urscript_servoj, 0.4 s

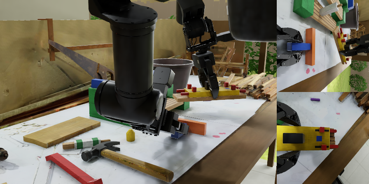R joints -102 -12 140 -113 26 -31 45, 193 -112 71, -19 -18 -96, -69 72 0, 70. L joints -35 67 -106 -85 26 -41 -15, 183 151 19, 7 -88 -46, -100 -7 -1, 24. Camera -233 945 351, 56 -79 -23, -81 -58 0
servoj([-1.7735, -0.2098, 2.4362, -1.9665, 0.4585, -0.5455, 0.7938]) # right
rq_move(61) # right
servoj([-0.6084, 1.1685, -1.8432, -1.4909, 0.4538, -0.7145, -0.2670]) # left
rq_move(189) # left

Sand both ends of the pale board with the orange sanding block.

servoj([-1.7220, -0.1694, 2.3671, -1.9428, 0.6538, -0.7455, 0.8048]) # right
rq_move(104) # right
rq_move(232) # left
